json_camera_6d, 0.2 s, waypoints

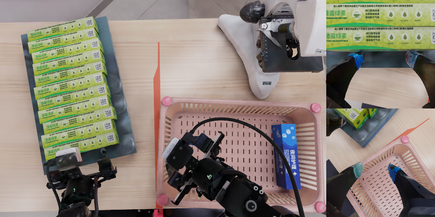R 31 97 524, -48 -23 85, 57 -81 10, 50. L -202 124 610, -15 -51 85, 97 -23 3, 79. Camera 714, 0 -13 -99
{"right": {"position": [0.031, 0.097, 0.524], "rotation": [-0.666, -0.537, -0.518, 0.575, -0.812, 0.102], "gripper": 0.050}, "left": {"position": [-0.202, 0.124, 0.610], "rotation": [-0.179, -0.830, -0.529, 0.972, -0.232, 0.034], "gripper": 0.079}}

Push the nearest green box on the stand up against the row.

{"right": {"position": [0.030, 0.096, 0.524], "rotation": [-0.670, -0.527, -0.523, 0.564, -0.819, 0.102], "gripper": 0.050}, "left": {"position": [-0.204, 0.123, 0.608], "rotation": [-0.173, -0.825, -0.538, 0.973, -0.229, 0.039], "gripper": 0.080}}
